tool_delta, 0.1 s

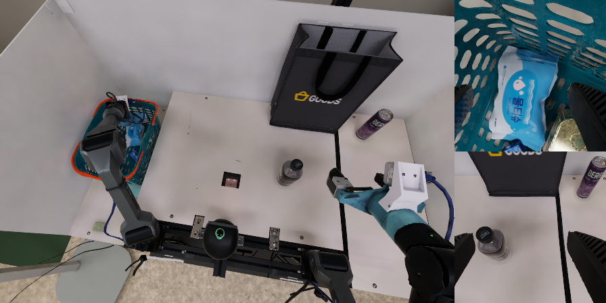R 319 484 154, 8 65 76, 99 2 -12, 94. L -463 848 531, -24 92 30, 95 15 27, 94. Camera 947, 0 91 42, 100 0 0

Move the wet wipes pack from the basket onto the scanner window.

R500500500 L487497520495494500500
